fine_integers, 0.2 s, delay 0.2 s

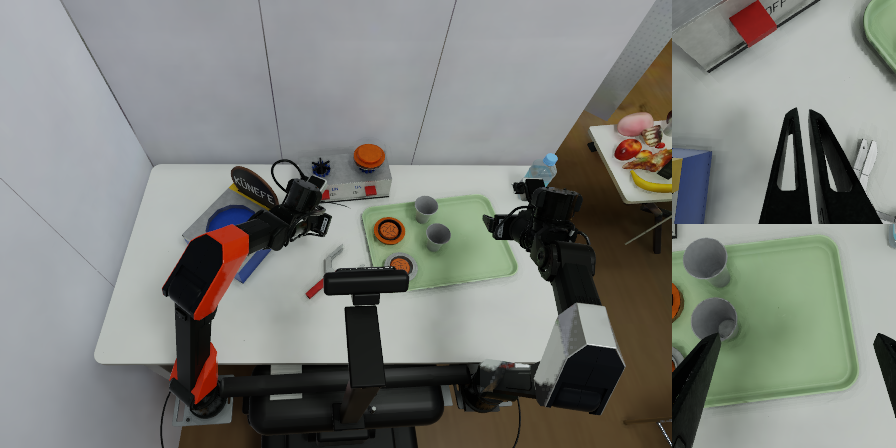R 300 -352 227, 76 0 -65, 0 -100 0, 88. L 393 63 107, 63 -35 -69, -47 -88 2, 5. Camera -169 40 955, 53 -2 -85, -1 -100 1
30031,-35189,22721,-28518,38,-13140,8844,39290,6320,10714,26339,-6416,11125,523

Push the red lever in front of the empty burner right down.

30050,-35218,22699,-28518,43,-13142,8852,44593,5820,11527,27572,-5307,10542,460
